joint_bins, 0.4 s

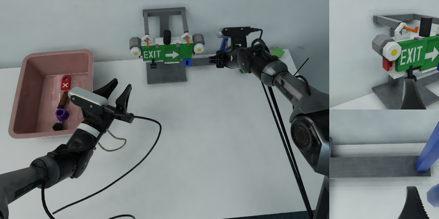R joints 6 128 -96 -10 24 15, 572 -261 81, 63 -1 -78, -2 -100 0, 40. L joints -23 109 -43 9 -61 -5, 433 74 187, 85 -53 -3, -53 -85 -1, 36. Camera 95 1 703, 45 -5 -89, -12 -99 0

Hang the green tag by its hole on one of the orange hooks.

130 104 149 125 131 132 101 128 128 128 128 128 128 93
